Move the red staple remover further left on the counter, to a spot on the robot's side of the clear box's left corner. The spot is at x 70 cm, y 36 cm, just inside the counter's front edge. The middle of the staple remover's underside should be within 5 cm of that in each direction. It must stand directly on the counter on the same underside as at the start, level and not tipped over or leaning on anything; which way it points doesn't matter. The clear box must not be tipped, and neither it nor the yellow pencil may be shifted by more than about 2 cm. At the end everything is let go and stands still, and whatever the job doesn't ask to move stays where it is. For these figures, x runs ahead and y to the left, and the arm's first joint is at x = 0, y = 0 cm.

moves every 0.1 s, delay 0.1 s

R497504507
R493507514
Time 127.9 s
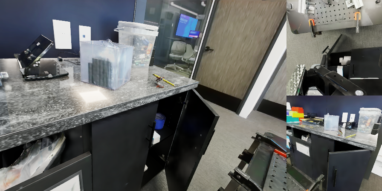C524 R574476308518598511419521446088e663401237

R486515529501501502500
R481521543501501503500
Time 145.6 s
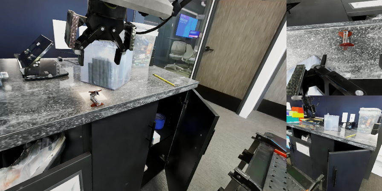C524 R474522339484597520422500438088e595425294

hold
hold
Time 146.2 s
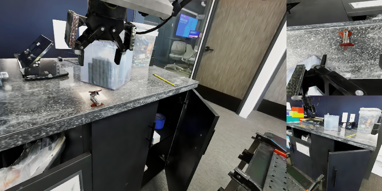C524 R474522339484597520422500438088e595425294

hold
hold
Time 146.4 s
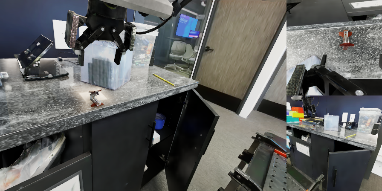C524 R474522339484597520422500438088e595425294

done
